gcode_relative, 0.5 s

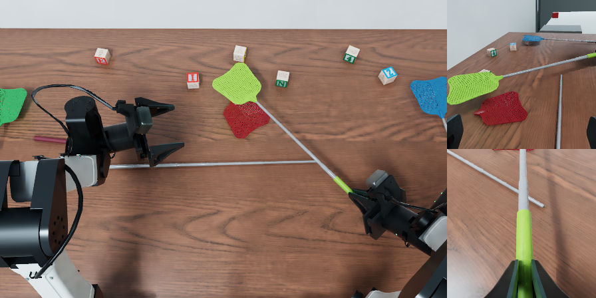R 258 -287 69, 64 58 -50, 67 -75 -1, 11. L 383 106 155, 29 -95 -12, -96 -28 -6, 90. Camera 3 -16 893, 41 2 -91, 1 -100 -2

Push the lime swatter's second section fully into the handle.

T1 G91 G1 X-4.7 Y-54.2 Z-2.0 A0.5 B-0.2 C-8.4 S0.0
T2 G91 G1 X-0.1 Y0.2 Z-1.0 A-0.2 B-0.4 C-0.1 S91.0
